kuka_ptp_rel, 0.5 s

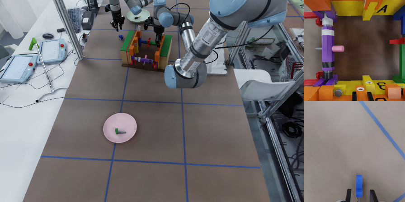R joints 56 -42 60 -79 125 -276, 712 -278 95, 1 0 -100, -66 -75 -1, 34. L joints -26 -142 -97 -74 -108 -61, 376 -6 158, 0 -1 -100, -17 -98 1, 21. Camera 377 1112 1026, 3 -58 -82, -100 -4 0

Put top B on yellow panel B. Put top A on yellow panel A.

R: GRIP(34.3)
L: PTP_REL {A1 0.21, A2 -0.58, A3 0.47, A4 0.06, A5 0.15, A6 -0.16}
L: GRIP(0.3)
